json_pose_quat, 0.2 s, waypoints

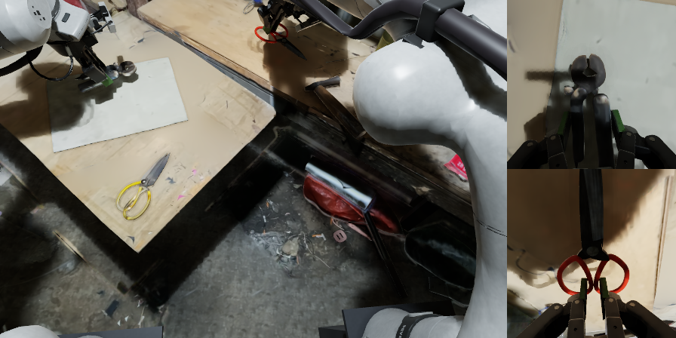R 794 -115 108, 19 18 -97, -54 84 5, 15. L 684 334 55, 12 -23 -97, -90 -43 -1, 51. Camera 82 28 695, 43 -9 -90, -8 -99 6
{"right": {"position": [0.794, -0.115, 0.108], "rotation": [0.116, -0.279, 0.951, 0.061], "gripper": 0.015}, "left": {"position": [0.684, 0.334, 0.055], "rotation": [0.066, 0.838, -0.529, 0.113], "gripper": 0.051}}

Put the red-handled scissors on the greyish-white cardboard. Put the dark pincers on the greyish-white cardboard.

{"right": {"gripper": 0.000}, "left": {"position": [0.691, 0.341, 0.027], "rotation": [0.071, 0.830, -0.543, 0.110], "gripper": 0.011}}
